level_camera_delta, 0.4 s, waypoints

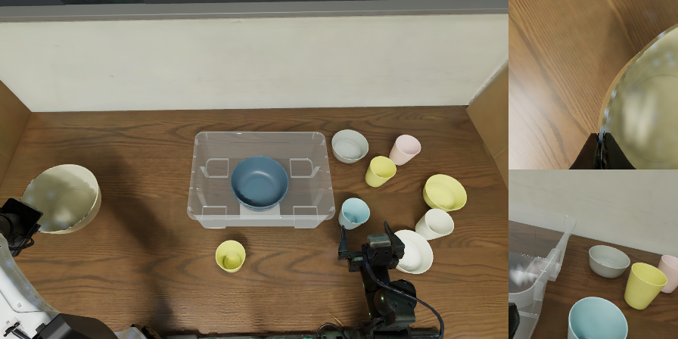R 269 701 231, -2 8 100, 97 -23 3, 93. L -479 641 214, -25 90 35, 48 -20 85, 4. Camera 883, 1 87 49, 100 -1 0

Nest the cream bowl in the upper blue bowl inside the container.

R500500500500500500501 L611504618496535499496
